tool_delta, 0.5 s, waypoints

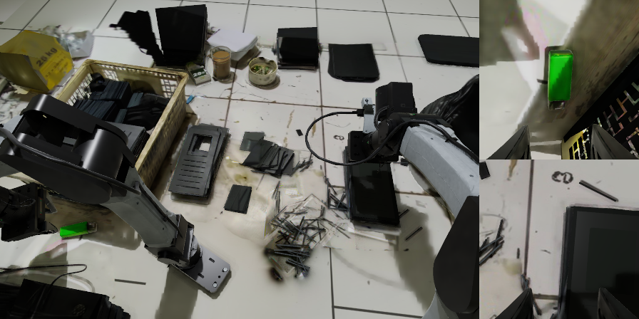R 290 600 444, 2 88 47, 100 0 -5, 46. L -409 617 272, 13 98 18, -27 -14 95, 43. Camera 717, 0 82 58, 100 0 0

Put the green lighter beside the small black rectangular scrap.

R503500497500501500501 L494493534501489498499
